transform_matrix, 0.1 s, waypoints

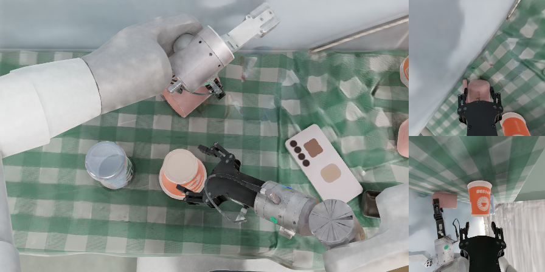R 273 67 139, 42 76 -50, -88 48 0, 69. L 475 54 62, 30 -3 -95, -74 -63 -22, 70. Camera 124 55 928, 26 0 -97, -1 -100 0
right matrix: -0.243 -0.877 0.416 0.273 -0.438 0.481 0.759 0.067 -0.865 0.002 -0.501 0.139; gripper: 0.069
left matrix: 0.597 -0.743 0.303 0.475 -0.773 -0.634 -0.032 0.054 0.216 -0.215 -0.953 0.062; gripper: 0.070

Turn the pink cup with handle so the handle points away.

right matrix: -0.244 -0.877 0.414 0.273 -0.438 0.481 0.759 0.067 -0.865 0.004 -0.502 0.139; gripper: 0.070
left matrix: 0.595 -0.743 0.306 0.474 -0.772 -0.634 -0.040 0.054 0.224 -0.213 -0.951 0.057; gripper: 0.067
